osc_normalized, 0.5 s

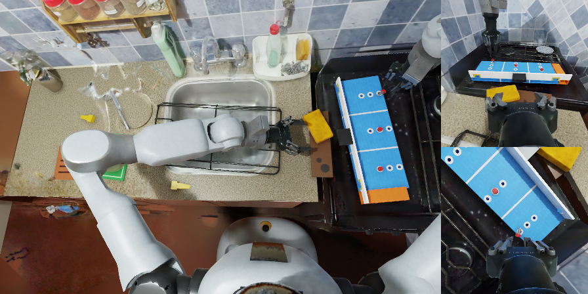R 601 -412 462, 8 3 -100, 60 79 7, 27. L 422 -134 499, 13 -83 -53, -99 -17 1, 81. Camera 148 7 1363, 26 16 -95, 3 -99 -16

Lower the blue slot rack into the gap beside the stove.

[0.016, 0.009, -0.008, 0.007, 0.114, -0.206, 0.46, 0.000, -0.312, -0.055, 0.012, -0.006, -0.061, -0.59]
